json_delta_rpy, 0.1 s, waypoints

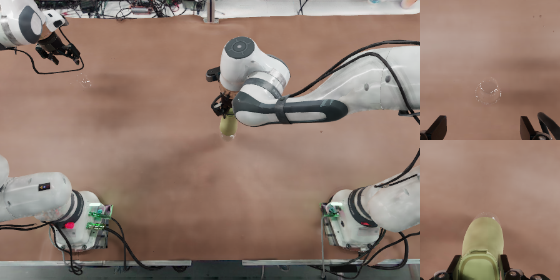R 317 -59 222, 0 -1 -100, 34 -94 1, 44. L 581 615 170, -1 0 -100, 0 -100 0, 81. Camera -87 14 1043, 34 0 -94, 0 -100 0

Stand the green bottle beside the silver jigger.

{"right": {"position": {"x": -2.1, "y": -2.4, "z": 25.6}, "rotation": {"roll": 0.5, "pitch": 0.2, "yaw": 0.3}, "grip": 0.04}, "left": {"position": {"x": -5.8, "y": -1.0, "z": 1.1}, "rotation": {"roll": -0.1, "pitch": -0.6, "yaw": 0.7}}}
